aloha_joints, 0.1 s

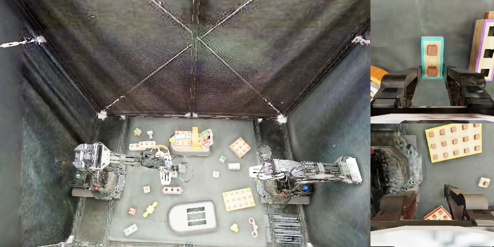R joints -2 -45 45 0 89 88, 2 -335 198, 0 0 -100, -1 100 0, 40. L joints 8 6 31 -1 48 5, 41 125 51, 0 -8 -100, -100 -3 0, 31. Camera -219 19 1228, 44 2 -90, 3 -100 0
[0.137, 0.102, 0.546, -0.017, 0.830, 0.095, 0.58, -0.027, -0.793, 0.787, -0.005, 1.554, 1.543, 0.76]

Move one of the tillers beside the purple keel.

[0.123, 0.028, 0.669, -0.018, 0.780, 0.099, 0.00, -0.027, -0.793, 0.787, -0.005, 1.554, 1.543, 0.77]
